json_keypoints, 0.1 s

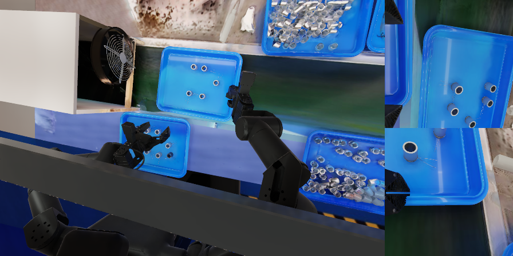R 495 -261 26, 38 23 -90, -11 -95 -29, 3. L 328 57 104, 49 -25 -83, -11 -97 22, 108. Camera 453 -329 977, -15 26 -95, 2 -96 -27
{"right": {"points": [449.6, -288.6, 134.0, 496.3, -249.8, 29.9, 493.7, -271.7, 23.1]}, "left": {"points": [268.4, 86.6, 204.3, 320.7, -4.9, 118.3, 334.3, 119.2, 90.0]}}

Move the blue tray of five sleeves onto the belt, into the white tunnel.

{"right": {"points": [451.7, -251.6, 133.0, 497.6, -213.6, 28.4, 495.5, -232.6, 22.5]}, "left": {"points": [243.0, 118.4, 204.4, 298.2, 25.9, 121.3, 311.6, 149.6, 91.2]}}
